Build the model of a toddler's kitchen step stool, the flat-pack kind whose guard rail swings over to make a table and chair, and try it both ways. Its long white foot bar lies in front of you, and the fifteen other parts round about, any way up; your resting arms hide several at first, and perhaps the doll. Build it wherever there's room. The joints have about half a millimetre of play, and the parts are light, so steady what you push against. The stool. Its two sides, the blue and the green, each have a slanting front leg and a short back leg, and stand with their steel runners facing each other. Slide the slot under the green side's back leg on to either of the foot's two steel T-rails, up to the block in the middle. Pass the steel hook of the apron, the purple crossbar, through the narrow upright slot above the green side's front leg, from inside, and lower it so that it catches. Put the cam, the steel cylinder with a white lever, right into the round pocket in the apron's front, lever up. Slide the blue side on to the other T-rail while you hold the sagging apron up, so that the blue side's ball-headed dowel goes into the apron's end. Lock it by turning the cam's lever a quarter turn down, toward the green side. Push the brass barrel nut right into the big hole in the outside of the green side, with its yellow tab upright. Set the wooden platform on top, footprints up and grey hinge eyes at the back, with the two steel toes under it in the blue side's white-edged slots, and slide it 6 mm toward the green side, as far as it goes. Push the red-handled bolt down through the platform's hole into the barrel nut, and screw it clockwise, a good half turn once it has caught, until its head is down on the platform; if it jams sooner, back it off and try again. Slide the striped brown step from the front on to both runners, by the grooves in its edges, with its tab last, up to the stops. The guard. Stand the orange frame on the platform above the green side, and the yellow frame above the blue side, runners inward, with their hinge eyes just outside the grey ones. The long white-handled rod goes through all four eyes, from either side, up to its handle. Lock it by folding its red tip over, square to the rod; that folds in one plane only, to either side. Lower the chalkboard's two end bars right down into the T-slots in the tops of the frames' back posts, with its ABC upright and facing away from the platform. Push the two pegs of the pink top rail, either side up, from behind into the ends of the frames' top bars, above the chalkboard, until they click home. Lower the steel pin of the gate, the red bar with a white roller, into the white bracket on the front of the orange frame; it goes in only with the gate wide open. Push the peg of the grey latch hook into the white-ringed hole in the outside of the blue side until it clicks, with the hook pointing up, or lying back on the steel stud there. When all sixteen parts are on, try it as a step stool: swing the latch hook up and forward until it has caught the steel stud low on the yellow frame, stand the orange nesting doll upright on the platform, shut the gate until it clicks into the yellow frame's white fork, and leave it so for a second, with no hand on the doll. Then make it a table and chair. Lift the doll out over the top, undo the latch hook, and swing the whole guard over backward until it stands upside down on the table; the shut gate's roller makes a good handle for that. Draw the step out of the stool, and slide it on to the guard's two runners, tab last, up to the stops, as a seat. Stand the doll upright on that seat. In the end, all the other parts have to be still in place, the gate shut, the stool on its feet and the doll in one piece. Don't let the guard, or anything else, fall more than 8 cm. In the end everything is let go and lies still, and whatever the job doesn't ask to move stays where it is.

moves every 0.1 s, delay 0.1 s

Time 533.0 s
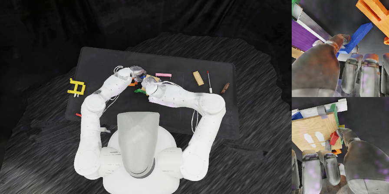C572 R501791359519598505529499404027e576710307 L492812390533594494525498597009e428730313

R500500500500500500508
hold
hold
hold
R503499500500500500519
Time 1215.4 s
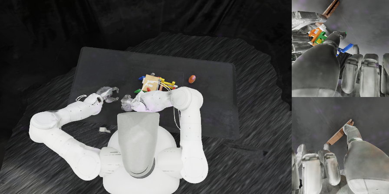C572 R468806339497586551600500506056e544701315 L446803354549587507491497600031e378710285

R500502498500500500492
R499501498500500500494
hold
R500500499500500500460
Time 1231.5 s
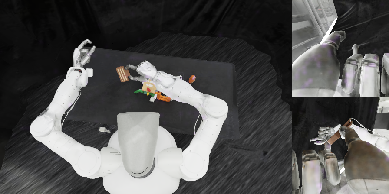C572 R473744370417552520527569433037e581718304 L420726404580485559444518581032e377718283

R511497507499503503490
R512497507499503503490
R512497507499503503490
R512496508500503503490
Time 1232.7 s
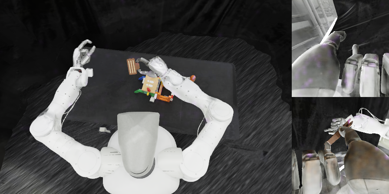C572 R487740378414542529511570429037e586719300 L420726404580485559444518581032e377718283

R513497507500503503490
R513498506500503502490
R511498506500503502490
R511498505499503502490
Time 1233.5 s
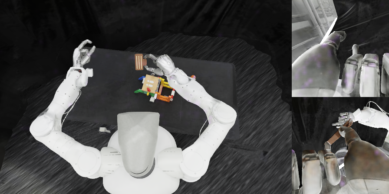C572 R498737382414536535500570429037e590720297 L420726404580485559444518581032e377718283

R513498505500503502490
R513498505500503502490
R512498505500502502490
R512498505500502502490e504508494
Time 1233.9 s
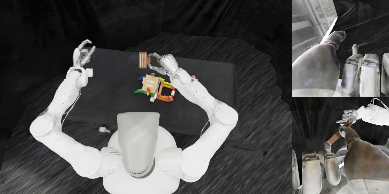C572 R503736384414534539496570429037e592721295 L420726404580485559444518581032e377718283

R513499504500503502490e504508493
R514501504499503502490
R514500504499503502490
R514500504
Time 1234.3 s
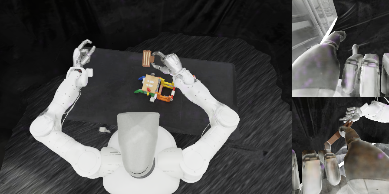C572 R509736386415531542491570429037e593723293 L420726404580485559444518581032e377718283

R514499504500502502490
R514499504500503502490
R510500503
R509504502499502501490
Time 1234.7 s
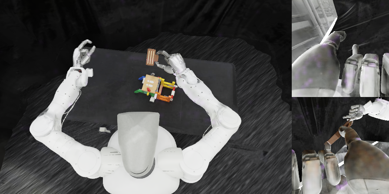C572 R514735387415530544487569429037e595723291 L420726404580485559444518581032e377718283

R510507501498502501490e503508494
R512508501497502501490e503508493
R512509502497502501490
R512509502498502501490
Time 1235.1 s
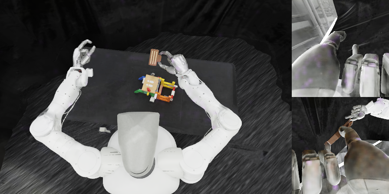C572 R519738388416530546484567427037e596725289 L420726404580485559444518581032e377718283

R512509501498502500490
R511507501498502500490
R509509500497501500490
R509511499497501500490
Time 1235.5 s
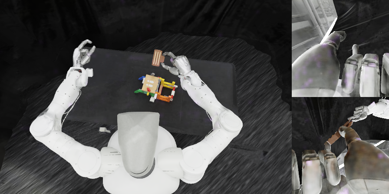C572 R523741388417531547482565426037e597726287 L420726404580485559444518581032e377718283

R509512499497501500490
R509512498497501500490
R508512498497501500490
R508512499496501500490
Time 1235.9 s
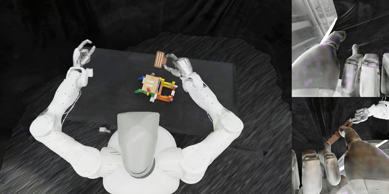C572 R527746388418532547480561423037e598726285 L420726404580485559444518581032e377718283

R509512499496501500490e502507494
R509511499497501500490e502507494
R509511498497502500490
R508511497497501500490
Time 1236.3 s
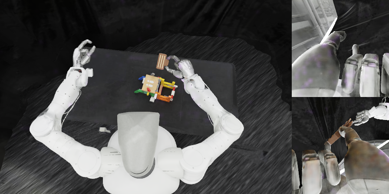C572 R530751387418535546479557421037e599728283 L420726404580485559444518581032e377718283

R509512498497501500490
R509512498497501500490
R509512497497501500490
R509512497497501500490
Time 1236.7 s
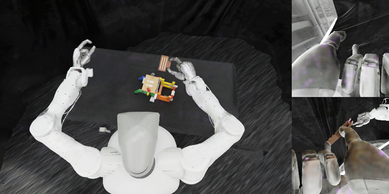C572 R534755386419536546478554419037e600729282 L420726404580485559444518581032e377718283

R509512498497501500490
R508511498497501499490
R508511497497501499490
R508511496497501500490
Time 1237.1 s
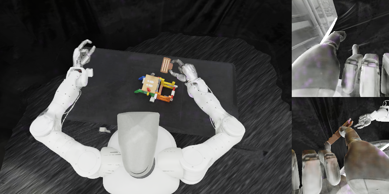C572 R538760385420539546477550417037e601729280 L420726404580485559444518581032e377718283

R509511496497501500490
R509511496496501500490
R509511496496501500490
R509512497497501500490e502506493
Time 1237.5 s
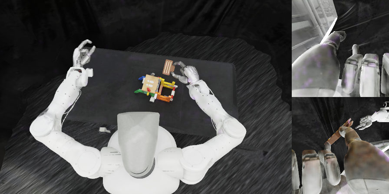C572 R541764383421541545476546415037e602729278 L420726404580485559444518581032e377718283

R509512497497502500490e501506493
R508511496497501500490
R508509496497501500490
R509510496497501500490
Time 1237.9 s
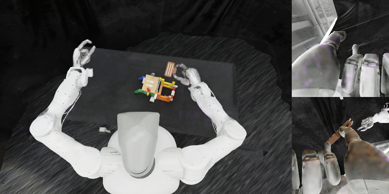C572 R545768381421543545474543413037e603731276 L420726404580485559444518581032e377718283

R509511495497501500490
R509511495497501500490
R509511495497501500490
R509511495497501499490
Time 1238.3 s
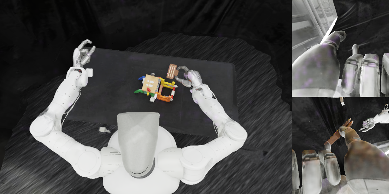C572 R548772379422544544473539412037e603731275 L420726404580485559444518581032e377718283

R509511495497501499490
R509510496497501500490
R509510495497501500490
R509510494497501500490
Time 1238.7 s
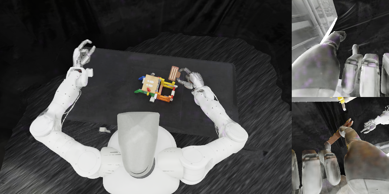C572 R552777378423547543472535411037e604731273 L420726404580485559444518581032e377718283

R509510494497501500490
R509510494497501500490e502504492
R509510494497501500490e502505492
R509511494496502500490
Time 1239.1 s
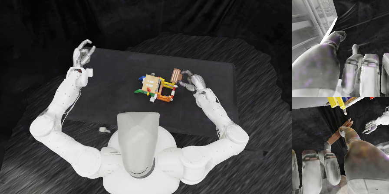C572 R556780375423548542470531410037e605731271 L420726404580485559444518581032e377718283

R509510494496502500490
R509509495497501500490
R509509494497501500490
R509510493497501499490
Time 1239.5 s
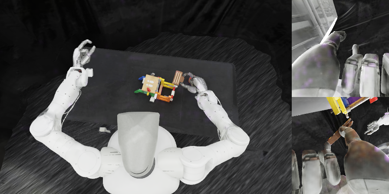C572 R559784373424550541468527409037e606731269 L420726404580485559444518581032e377718283

R509510493497501499490
R509510493497501500490
R509510493497501500490
R509509493497501500490
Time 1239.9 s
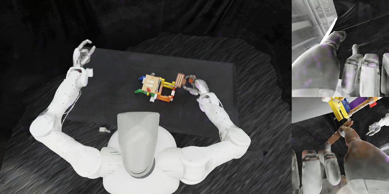C572 R563788370425552540467523409037e607731267 L420726404580485559444518581032e377718283

R509509493497501500490
R508509494497501500490
R504510493497501500490
R502511491496500501490e500505493
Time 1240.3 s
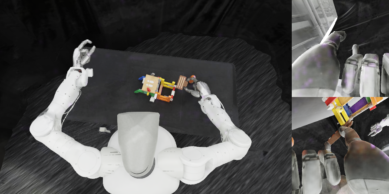C572 R566792367425554539466519408037e607731266 L420726404580485559444518581032e377718283

R502511491496500501490e500506493
R502511491496501501490
R501511491496501501490
R501512490496501501490
